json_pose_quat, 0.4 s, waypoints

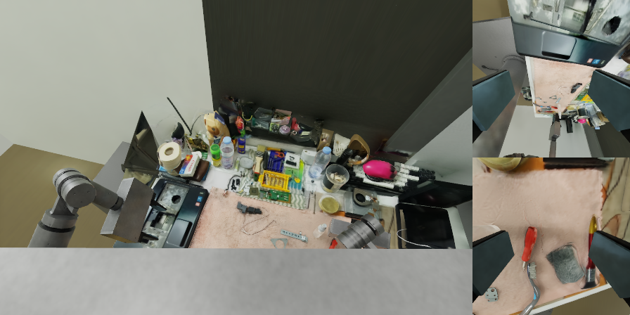R 272 -392 84, 13 -26 -96, -35 -92 20, 82. L 291 242 192, -3 -41 -91, 100 -9 1, 82. Base. Camera 72 1 875, 56 0 -83, 0 -100 1
{"right": {"position": [0.272, -0.392, 0.084], "rotation": [0.118, 0.975, -0.168, 0.085], "gripper": 0.082}, "left": {"position": [0.291, 0.242, 0.192], "rotation": [0.143, 0.722, 0.659, -0.152], "gripper": 0.082}, "base": [0.000, 0.000, 0.000]}

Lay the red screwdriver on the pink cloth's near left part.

{"right": {"position": [0.264, -0.377, 0.085], "rotation": [0.128, 0.929, -0.275, 0.212]}, "left": {"position": [0.291, 0.242, 0.191]}}
